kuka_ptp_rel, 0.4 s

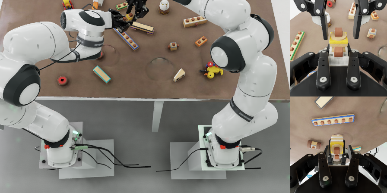R joints 14 21 21 -87 21 108 85, 508 51 198, -22 39 -89, -84 -54 -3, 49. L joints -29 -8 -8 -137 -98 160 114, 504 67 163, 45 -69 -57, -85 -52 -4, 34. Camera -275 -21 1153, 36 0 -93, 1 -100 0

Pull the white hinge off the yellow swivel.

R: PTP_REL {A1 0.46, A2 -0.26, A3 -0.72, A4 -0.26, A5 0.53, A6 0.21, A7 -0.32}
R: GRIP(49.9)
L: PTP_REL {A1 0.01, A2 0.04, A3 0.04, A4 0.04, A5 0.15, A6 -0.16, A7 -0.21}
L: GRIP(0.0)
